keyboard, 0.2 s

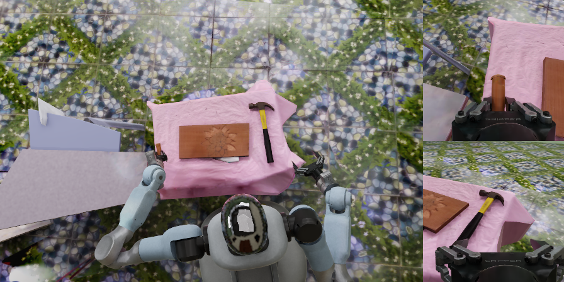R 255 1705 362, -38 57 73, 89 0 46, 104. L -437 1795 414, -13 82 55, 97 0 23, 23. Camera 1853, -9 96 25, 100 10 0

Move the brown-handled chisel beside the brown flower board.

L> d7 w37 e1 x23
